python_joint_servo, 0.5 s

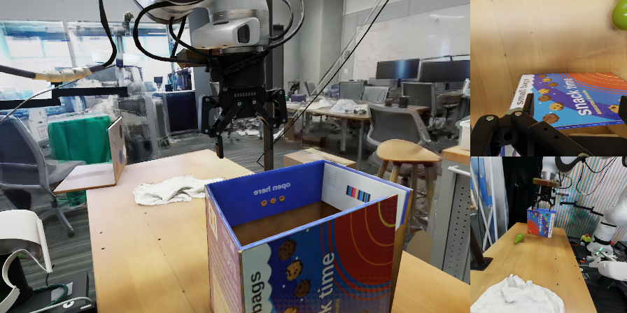R joints -13 -6 14 -123 5 119 94, 523 18 254, 2 2 -100, 100 -9 1, 88. Camera 329 -391 393, 37 88 -30, 91 -41 -5
arm.servo_j([-0.230, -0.103, 0.243, -2.152, 0.081, 2.071, 1.633])
arm.gripper.move(0.088)

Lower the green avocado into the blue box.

arm.servo_j([-0.166, 0.189, 0.277, -1.943, -0.023, 2.128, 1.811])
